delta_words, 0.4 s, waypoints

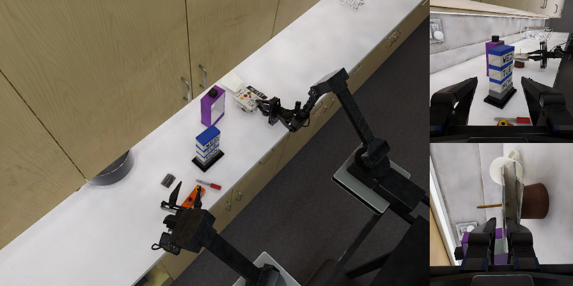R 213 1180 924, -66 17 73, 12 99 -13, 11. L -75 1068 458, 24 -11 97, 97 0 -24, 64. Camera 1264, 1 86 51, 100 -1 0

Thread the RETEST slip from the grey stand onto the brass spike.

R right 31 up 15 near 34 tipaway 0 open 1 L right 0 tipaway 0 open 1
